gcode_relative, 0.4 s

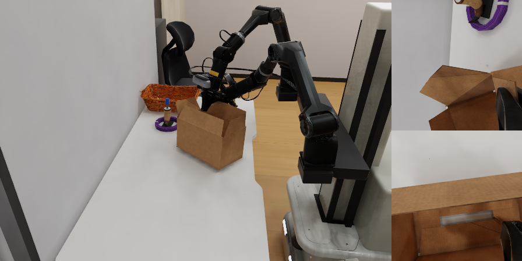R 364 23 204, 29 30 -91, 71 -70 0, 0. L 340 -99 175, 86 -2 -51, -51 -9 -85, 3. Camera 276 1183 758, 9 -87 -49, -99 -11 0

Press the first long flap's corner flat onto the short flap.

T1 G91 G1 X-0.8 Y19.7 Z-7.5 A-0.7 B0.3 C0.1 S0.0
T2 G91 G1 X0.0 Y0.0 Z0.0 A0.0 B0.0 C0.0 S0.0
